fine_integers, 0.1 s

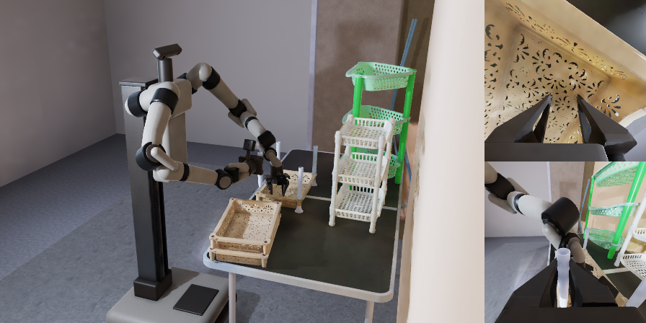R 373 52 203, 14 99 4, 99 -14 2, 15. L 434 115 18, 10 -13 -99, -88 -48 -2, 46. Camera 918 -1653 842, -32 88 -34, 94 34 0
37345,5227,20301,-12673,-11299,-13478,1518,43368,11494,1797,26382,-15713,2344,4566

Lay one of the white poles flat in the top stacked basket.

37636,4456,18393,-13217,-11319,-13254,0,42544,12334,680,26531,-15556,1859,4536
